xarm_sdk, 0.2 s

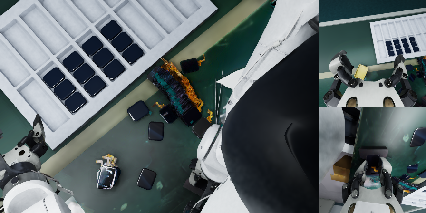R 139 -8 36, -7 16 -98, 92 38 0, 32. L 458 247 219, 82 -11 -56, -14 -99 -1, 120. Camera 171 104 1068, 16 -14 -98, -65 -76 0
right.set_servo_cartesian([139.0, -8.1, 35.8, -179.8, -10.3, 112.5])
right.set_gripper_position(224)
left.set_servo_cartesian([458.1, 247.2, 219.1, -179.1, -55.6, -8.7])
left.set_gripper_position(850)

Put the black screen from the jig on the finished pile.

right.set_servo_cartesian([145.5, -2.8, 51.9, -179.8, -10.3, 112.9])
right.set_gripper_position(180)
